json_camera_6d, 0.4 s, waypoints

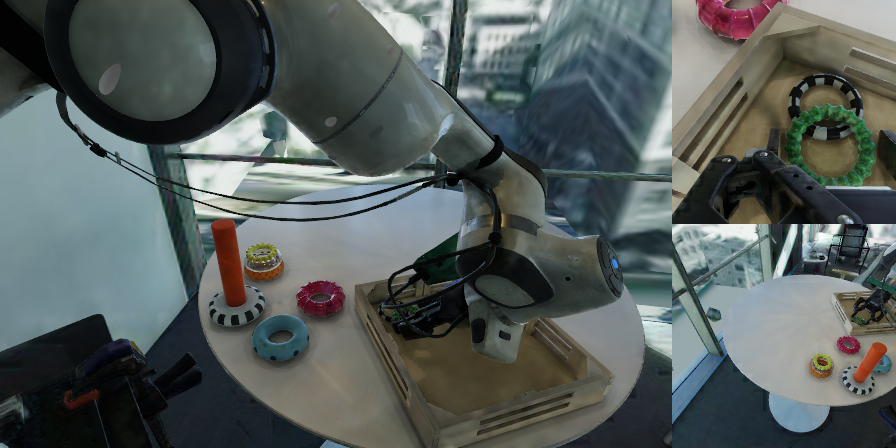R 134 170 688, -50 36 79, 72 -33 60, 73. Camera 495, -1 -88 -48
{"arm": {"position": [0.134, 0.170, 0.688], "rotation": [-0.478, -0.874, 0.092, 0.724, -0.333, 0.604], "gripper": 0.073}}

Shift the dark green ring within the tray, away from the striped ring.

{"arm": {"position": [0.138, 0.164, 0.678], "rotation": [-0.478, -0.874, 0.092, 0.724, -0.333, 0.604], "gripper": 0.048}}
